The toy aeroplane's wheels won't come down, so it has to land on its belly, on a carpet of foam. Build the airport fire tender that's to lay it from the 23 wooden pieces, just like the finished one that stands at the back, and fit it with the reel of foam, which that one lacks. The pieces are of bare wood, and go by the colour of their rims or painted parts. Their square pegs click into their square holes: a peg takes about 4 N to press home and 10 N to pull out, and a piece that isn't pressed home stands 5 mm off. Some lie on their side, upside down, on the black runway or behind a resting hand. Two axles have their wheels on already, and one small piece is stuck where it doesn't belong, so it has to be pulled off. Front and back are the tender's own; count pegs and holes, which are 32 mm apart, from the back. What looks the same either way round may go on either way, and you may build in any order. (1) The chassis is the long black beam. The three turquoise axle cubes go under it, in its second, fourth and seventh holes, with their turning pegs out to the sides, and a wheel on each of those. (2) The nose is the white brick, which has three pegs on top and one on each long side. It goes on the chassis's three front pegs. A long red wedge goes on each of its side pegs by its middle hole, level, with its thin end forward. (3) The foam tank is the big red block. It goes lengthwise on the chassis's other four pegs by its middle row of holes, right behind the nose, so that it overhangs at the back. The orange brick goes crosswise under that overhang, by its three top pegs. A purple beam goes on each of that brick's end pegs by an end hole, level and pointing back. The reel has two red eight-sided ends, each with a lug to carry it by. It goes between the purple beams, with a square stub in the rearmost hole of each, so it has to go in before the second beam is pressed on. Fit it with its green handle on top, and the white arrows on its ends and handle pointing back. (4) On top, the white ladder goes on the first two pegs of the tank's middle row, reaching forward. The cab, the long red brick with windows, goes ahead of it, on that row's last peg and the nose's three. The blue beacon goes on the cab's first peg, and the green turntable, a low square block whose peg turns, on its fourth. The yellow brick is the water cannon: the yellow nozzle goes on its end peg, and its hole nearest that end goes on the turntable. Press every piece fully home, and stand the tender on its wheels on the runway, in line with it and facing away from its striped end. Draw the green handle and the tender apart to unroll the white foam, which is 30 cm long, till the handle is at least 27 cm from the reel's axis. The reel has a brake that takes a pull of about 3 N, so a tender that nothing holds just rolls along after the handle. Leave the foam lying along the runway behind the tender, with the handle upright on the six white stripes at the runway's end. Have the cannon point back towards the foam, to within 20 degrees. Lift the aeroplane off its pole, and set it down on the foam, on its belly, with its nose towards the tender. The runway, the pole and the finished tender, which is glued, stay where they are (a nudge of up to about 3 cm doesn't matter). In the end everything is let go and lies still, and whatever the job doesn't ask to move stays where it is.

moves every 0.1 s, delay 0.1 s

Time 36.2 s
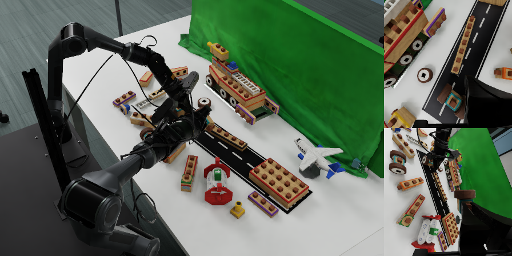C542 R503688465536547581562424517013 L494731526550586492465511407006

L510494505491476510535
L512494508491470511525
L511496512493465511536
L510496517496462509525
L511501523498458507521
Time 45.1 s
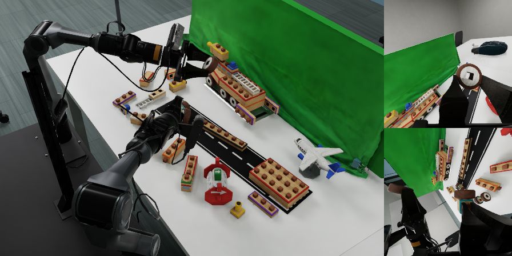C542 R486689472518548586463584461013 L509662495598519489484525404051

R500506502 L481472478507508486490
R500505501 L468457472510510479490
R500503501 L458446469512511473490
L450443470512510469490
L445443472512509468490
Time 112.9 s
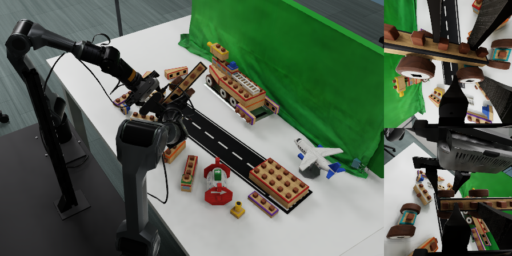C542 R478705510488526596567431527045 L467717521556582515431556453051

R501501500 L500497497
R502502500 L500495494500501498490
R502503501499500500490 L501494492
R504505501 L503493491499501497490
R505507501498501500490 L503492489498501497490
R505507501 L504493490498502497490
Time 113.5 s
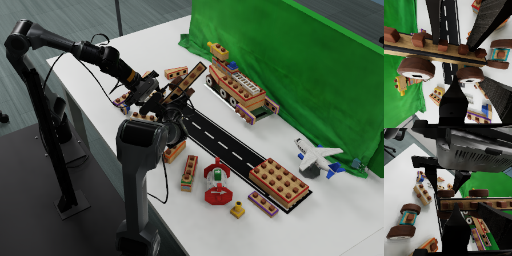C542 R477705510487525596567431527045 L466716521556581516431556453051

R506508502497502499490 L505491489498502496490
R507510502497502499490 L506490488498503495490
R508510502497502499490 L506490487498503495490
R507511502497502499490 L506490488498503495490
R507510502497502499490 L506490488498502495490
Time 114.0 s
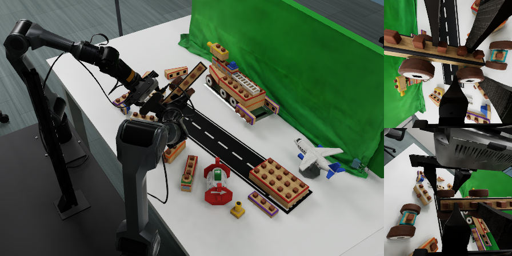C542 R477705510488525596568431527045 L466716520556581515431556453051

R507511502497502499490 L506490488498502495490
R507511502497502499490 L507490488498503495490
R507511502497502499490 L507490488498503495490
R507510502497502499490 L507490488498503495490
R507510502497502500490 L506491489498503496490
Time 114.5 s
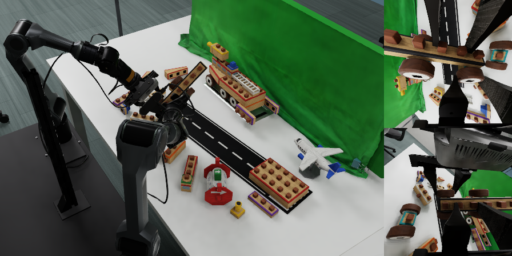C542 R477704510488525596568431527045 L466716520556581516432556453051

R507510502497502500490 L506491489498503496490
R507510502497502500490 L506491489498503495490
R507509502497502500490 L506491489498503495490
R507509502497502500490 L507491489497503495490
R507510502497502500490 L507491488498503496490
R507510501497502499490 L507491489498503496490
R507509501497502499490 L507491488497502495490
R507509501497502499490 L507491488497503495490
R507510501497502499490 L507491488497503495490
R505507501 L505493491498502496490
R504505500498501499490 L504495493498501497490
R503504500 L504496495499501498490
R502502499499501500490 L503498497
R501501499500500500490 L502500499499500499490
R500500499 L501500500
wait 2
L501500500500500500523
L501500500500500500523
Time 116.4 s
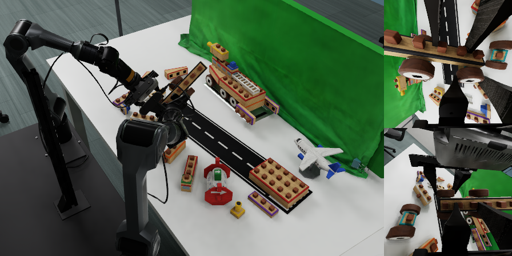C542 R478705510488525596568431527045 L466716520556581515432556453055

L501500500500500499518
R499497499 L500502502
R498496499 L499504503
R498496499 L497505503
R499496499 L497504503
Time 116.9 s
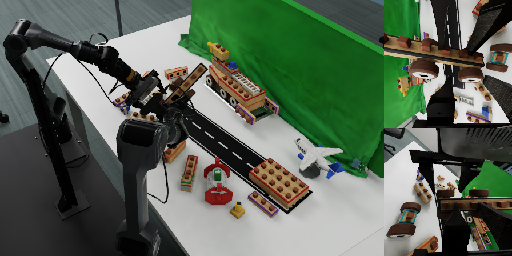C542 R478706510488527596567431528045 L467714519558580514433557453072

R498496499 L498504503
R498496499 L498504502
R498497499 L498504502
R499497500 L498504501
R499497500 L498503501
R499498500 L499502501
hold
